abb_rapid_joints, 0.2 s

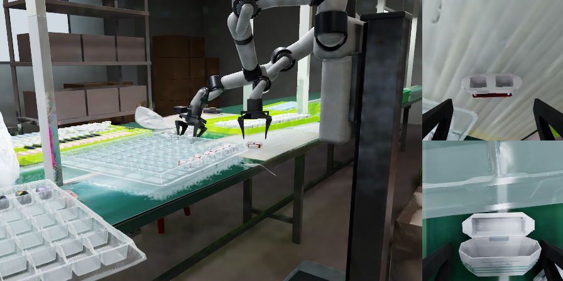R joints -39 -27 -26 -32 -42 22 -61, 535 182 9, 0 46 -89, 100 1 0, 78. L joints -87 29 -114 -106 97 51 16, 246 135 43, -10 15 -98, -86 -51 1, 75. Camera -451 1287 304, 60 -77 -20, -79 -61 -1
T_ROB_R: MoveAbsJ [-39.2,-27.0,-25.8,-32.4,-41.6,21.8,-60.5], vmax, fine, tool0;
T_ROB_R: g_MoveTo 78.4;
T_ROB_L: MoveAbsJ [-87.1,29.3,-114.4,-106.0,96.7,50.5,15.9], vmax, fine, tool0;
T_ROB_L: g_MoveTo 75.3;

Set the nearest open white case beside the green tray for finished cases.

T_ROB_R: MoveAbsJ [-38.5,-27.5,-23.8,-33.1,-44.7,21.5,-61.6], vmax, fine, tool0;
T_ROB_R: g_MoveTo 36.8;
T_ROB_L: MoveAbsJ [-88.1,28.7,-115.5,-106.0,97.0,49.6,15.6], vmax, fine, tool0;
T_ROB_L: g_MoveTo 76.2;
